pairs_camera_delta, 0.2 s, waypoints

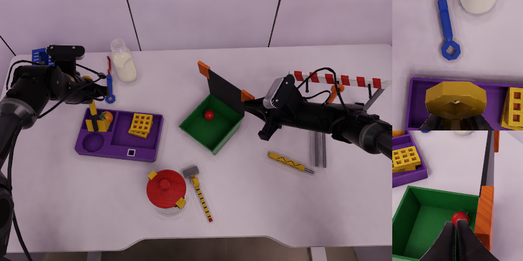R 122 -56 780, -75 -18 64, 50 -78 37, 0. L -256 -89 808, 7 -2 100, 100 4 -6, 14. Camera 850, -3 -44 -90

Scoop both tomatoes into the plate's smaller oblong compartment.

R: position x=+0 y=+0 z=+0 | L: position x=+0 y=-3 z=-6 rotation rx=+1.8 ry=+0.1 rz=-0.1 grip=-14
